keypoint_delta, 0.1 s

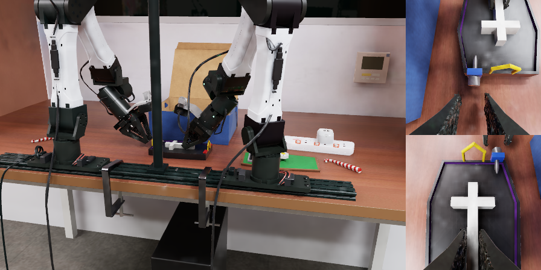R -44 338 959, -63 77 15, 23 0 97, 11. L -172 342 1023, 66 74 -16, -25 1 -97, 24. Camera 367, 0 31 95, 100 -1 0

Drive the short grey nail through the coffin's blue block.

R499506501503500511498500490 L500499499501500505499501496
